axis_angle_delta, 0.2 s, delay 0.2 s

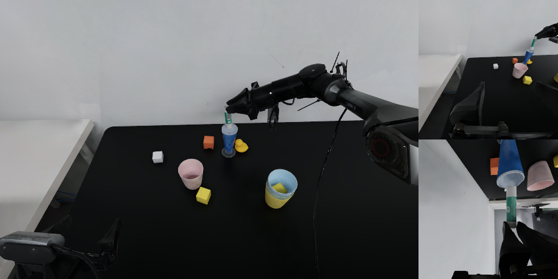R 502 -20 217, 16 88 -45, -98 19 1, 18. L 175 282 205, 93 -10 -35, -10 -99 2, 100. Camera 20 33 629, 66 2 -75, -1 -100 -4

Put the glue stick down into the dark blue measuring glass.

right position: 0.1 0.1 -5.1; rotation: -0.72 0.60 0.34 0.7; gripper: 1.1
left position: 0.0 0.0 0.0; rotation: -0.99 -0.05 -0.09 0.1
